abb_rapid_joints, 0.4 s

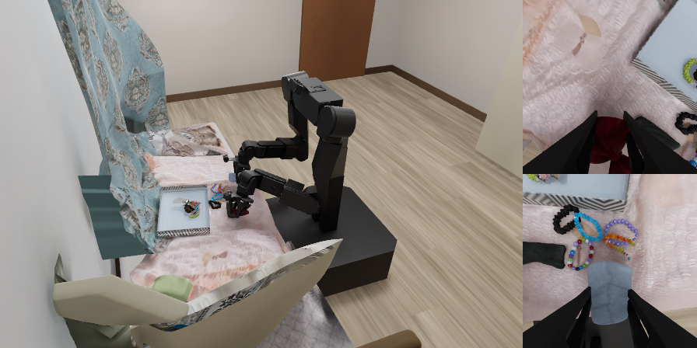R joints 6 2 13 -113 5 -18 86, 433 -164 86, 37 -3 -93, -10 -100 0, 46. L joints 15 -3 -37 92 -10 62 -87, 522 114 88, 43 18 -89, 43 -90 2, 37. Torso joints 185. Base. Camera 849 1422 1220, -27 -78 -56, -95 33 0
T_ROB_R: MoveAbsJ [5.9,1.6,12.9,-113.1,5.3,-18.0,86.3], vmax, fine, tool0;
T_ROB_R: g_MoveTo 45.7;
T_ROB_L: MoveAbsJ [14.6,-2.8,-37.1,92.5,-10.0,61.5,-86.7], vmax, fine, tool0;
T_ROB_L: g_MoveTo 37.5;
Set_torso [184.6];
Set_base [0.0,0.0,0.0];

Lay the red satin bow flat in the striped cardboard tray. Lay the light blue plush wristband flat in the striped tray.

T_ROB_R: MoveAbsJ [1.1,1.4,12.8,-110.8,5.3,-18.3,86.7], vmax, fine, tool0;
T_ROB_R: g_MoveTo 40.6;
T_ROB_L: MoveAbsJ [16.5,-2.8,-37.1,91.4,-2.5,56.4,-82.3], vmax, fine, tool0;
T_ROB_L: g_MoveTo 32.8;
